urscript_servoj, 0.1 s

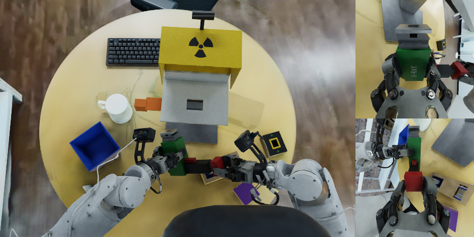R joints -91 -57 86 -121 -11 -8 70, 319 -86 183, 22 85 -47, 55 -51 -66, 43. L joints 74 -51 -47 -121 13 37 -27, 379 50 134, 55 -54 -63, -10 -80 60, 66. Camera 182 41 1030, 33 -1 -94, -2 -100 0
servoj([-1.5895, -0.9931, 1.4996, -2.1204, -0.1959, -0.1408, 1.2148]) # right
rq_move(163) # right
servoj([1.2891, -0.8884, -0.8259, -2.1137, 0.2253, 0.6399, -0.4764]) # left
rq_move(116) # left

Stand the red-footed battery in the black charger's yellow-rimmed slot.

servoj([-1.6163, -0.8852, 1.5898, -2.1469, -0.0811, -0.1399, 1.2134]) # right
rq_move(223) # right
servoj([1.2893, -0.8833, -0.8263, -2.1035, 0.2302, 0.6473, -0.4761]) # left
rq_move(192) # left
